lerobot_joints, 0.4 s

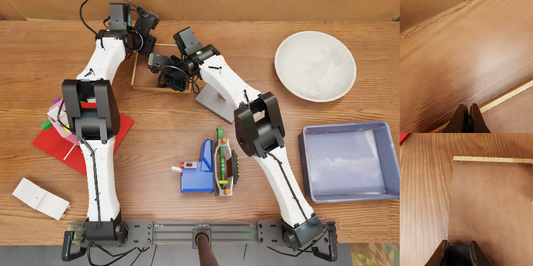R joints 30 154 135 -43 -36 -46, 475 146 49, 3 70 -71, 100 -6 -2, 18. L joints 0 149 125 -29 19 24, 636 185 50, 56 -35 -75, -52 -85 1, 0. Camera 55 23 816, 30 -1 -95, 0 -100 1
{"right_j1.pos": 30.4, "right_j2.pos": 154.5, "right_j3.pos": 134.8, "right_j4.pos": -42.8, "right_j5.pos": -35.9, "right_j6.pos": -46.1, "right_grip.pos": 19, "left_j1.pos": -0.5, "left_j2.pos": 149.0, "left_j3.pos": 124.7, "left_j4.pos": -28.8, "left_j5.pos": 19.4, "left_j6.pos": 23.8, "left_grip.pos": 0}

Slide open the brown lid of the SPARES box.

{"right_j1.pos": 33.0, "right_j2.pos": 142.9, "right_j3.pos": 115.0, "right_j4.pos": -33.5, "right_j5.pos": -37.5, "right_j6.pos": -43.7, "right_grip.pos": 0, "left_j1.pos": -0.4, "left_j2.pos": 150.6, "left_j3.pos": 123.2, "left_j4.pos": -29.1, "left_j5.pos": 18.6, "left_j6.pos": 24.0, "left_grip.pos": 0}
